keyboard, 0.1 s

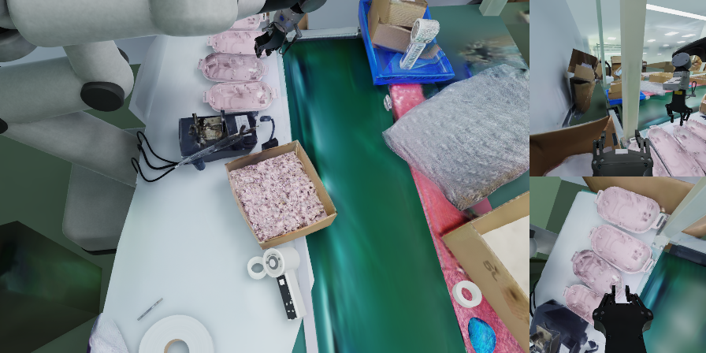R -6 714 760, -36 90 25, 86 22 45, 23. L -76 624 1031, 95 24 -21, -22 0 -98, 69. Camera 790, 0 89 46, 100 1 0

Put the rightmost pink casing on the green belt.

-
